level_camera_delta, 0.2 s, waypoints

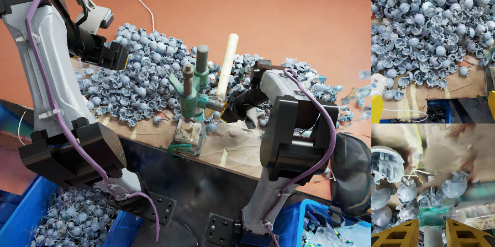R 135 633 371, -52 85 7, -31 -11 -94, 20. L -212 389 399, 14 88 45, 95 1 -32, 93. Camera 702, 0 88 47, 100 0 0

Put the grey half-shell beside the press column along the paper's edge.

R478506512498504507501 L500500500
